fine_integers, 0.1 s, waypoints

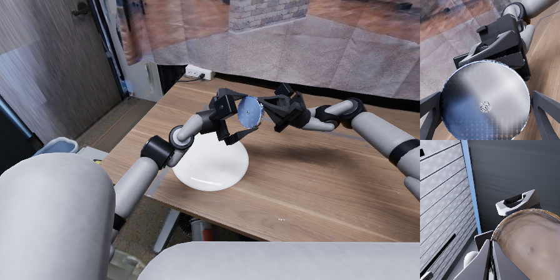R 500 -67 235, 1 91 42, 11 41 -90, 3. L 492 -38 205, 33 -94 -2, -79 -27 -56, 88. Base. Camera 64 60 544, 70 0 -72, 0 -100 0
50023,-6684,23502,-11397,-556,-991,325,49220,-3775,20493,12091,-15573,18393,8828,0,0,0

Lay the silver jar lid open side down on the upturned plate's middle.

50001,-6646,23469,-11376,-501,-943,0,49220,-3775,20493,12109,-15605,18378,8150,-23,8,7
